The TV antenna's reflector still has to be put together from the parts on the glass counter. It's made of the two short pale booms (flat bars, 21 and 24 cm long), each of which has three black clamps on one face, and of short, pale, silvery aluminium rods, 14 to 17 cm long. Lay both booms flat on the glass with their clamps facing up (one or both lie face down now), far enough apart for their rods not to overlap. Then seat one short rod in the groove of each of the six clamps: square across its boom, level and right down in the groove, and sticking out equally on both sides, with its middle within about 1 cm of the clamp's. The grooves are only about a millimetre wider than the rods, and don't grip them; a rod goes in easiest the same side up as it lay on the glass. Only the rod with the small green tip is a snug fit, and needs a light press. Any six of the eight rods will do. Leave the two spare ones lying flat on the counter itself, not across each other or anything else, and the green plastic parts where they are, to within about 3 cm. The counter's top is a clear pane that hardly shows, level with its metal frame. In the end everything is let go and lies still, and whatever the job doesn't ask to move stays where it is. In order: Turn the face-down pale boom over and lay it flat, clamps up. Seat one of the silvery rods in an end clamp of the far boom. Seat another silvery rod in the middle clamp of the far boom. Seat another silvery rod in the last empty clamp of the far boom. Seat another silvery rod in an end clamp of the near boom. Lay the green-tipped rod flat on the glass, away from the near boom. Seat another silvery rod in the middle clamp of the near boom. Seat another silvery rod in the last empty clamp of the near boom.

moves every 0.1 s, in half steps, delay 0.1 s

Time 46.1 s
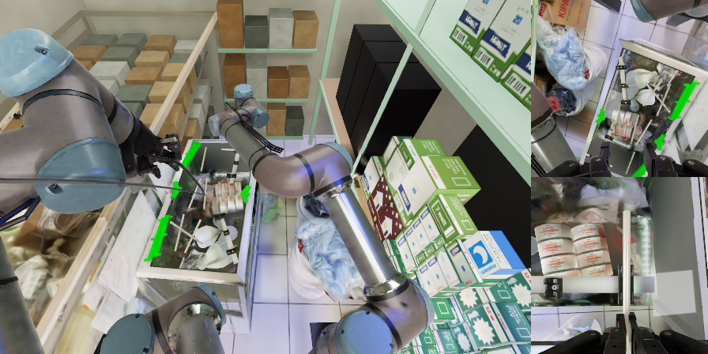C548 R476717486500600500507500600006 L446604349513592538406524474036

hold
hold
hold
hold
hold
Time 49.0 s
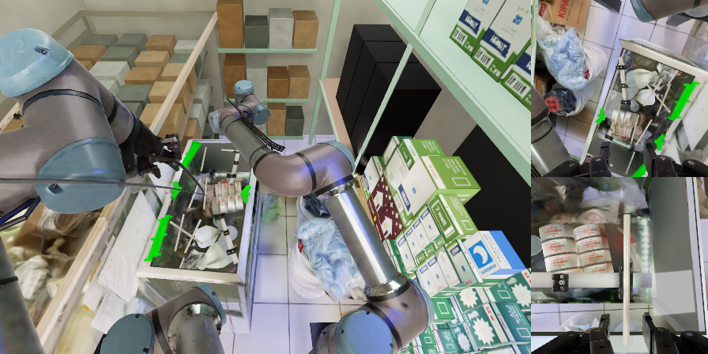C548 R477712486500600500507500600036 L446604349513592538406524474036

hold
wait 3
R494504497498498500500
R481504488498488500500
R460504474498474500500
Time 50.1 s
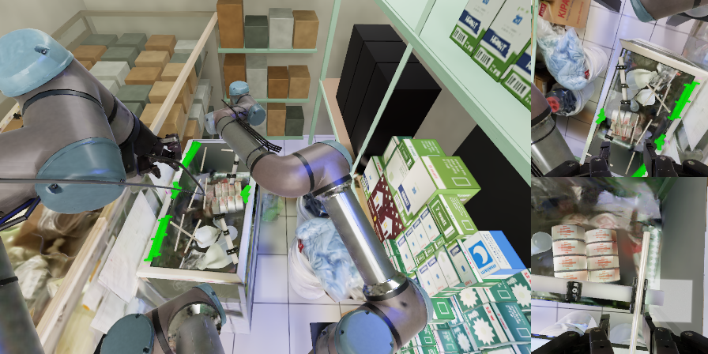C548 R469712481500600500487500599036 L446604349513592538406524474036

R363506388500400500500
R358506375500392500500
R357506365500386500500
R360506357500384500500
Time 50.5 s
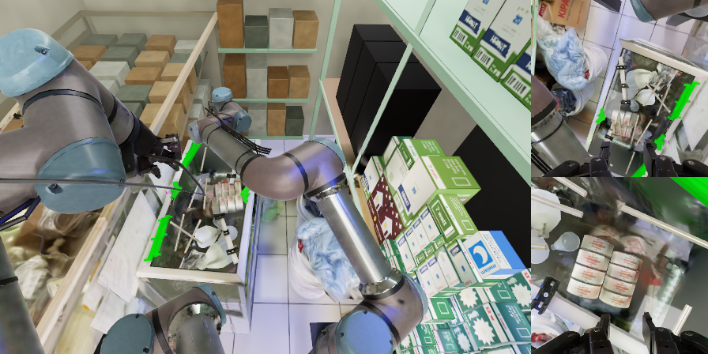C548 R453712468500600500448500585036 L446604349513592538406524474036

R366508354500384500500
R376508353500388500500
R388508358500396500500
R403508368500404500500
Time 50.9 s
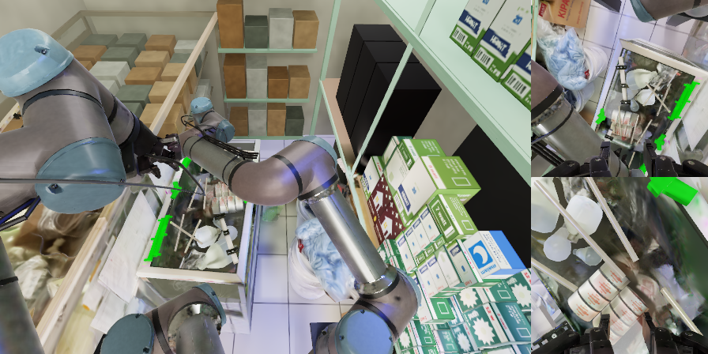C548 R437713451500600500414500552036 L446604349513592538406524474036

R419506383500418500500
R437506403500432500500
R455504427500450500500
R471504453500468500500
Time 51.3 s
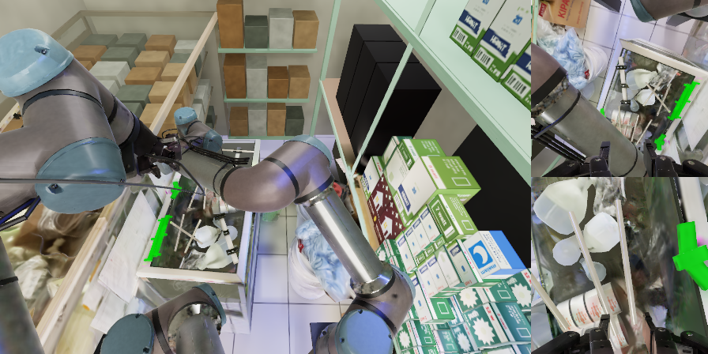C548 R427714437500600500402500521036 L446604349513592538406524474036

R483502470500482500500
R490502483500490500500
R495502491
R497502494
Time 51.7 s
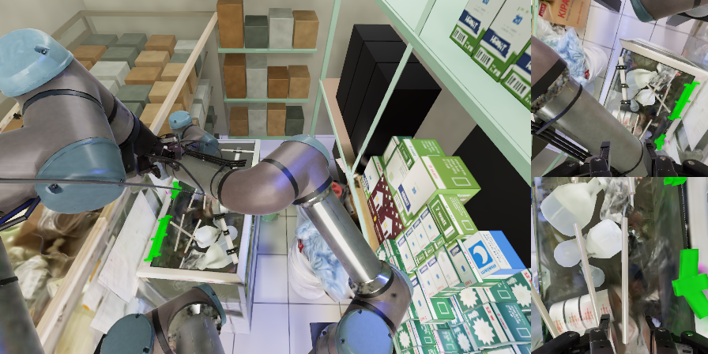C548 R426714434500600500401500513036 L446604349513592538406524474036

R498502496
hold
hold
hold
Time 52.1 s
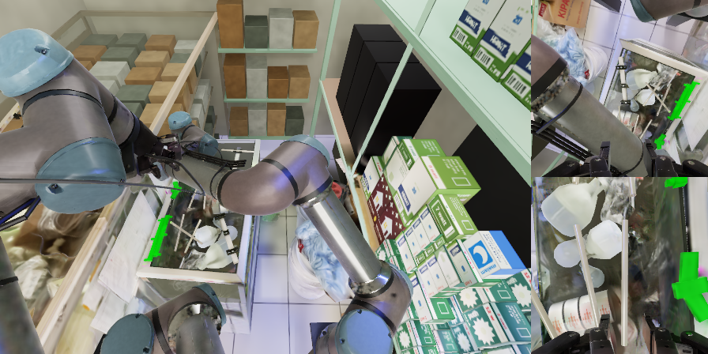C548 R425714434500600500401500513036 L446604349513592538406524474036

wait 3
R500510500500500500490
R500520500500500500490
R500530500500500500490
R500538498
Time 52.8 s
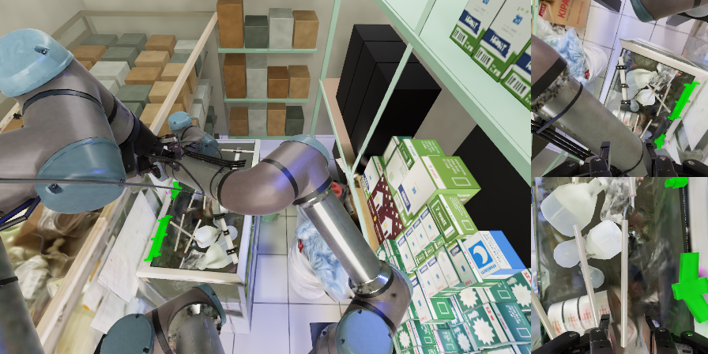C548 R425715434500600500401499513027 L446604349513592538406524474036

R502536498
R502534498
R502534498
R500532498
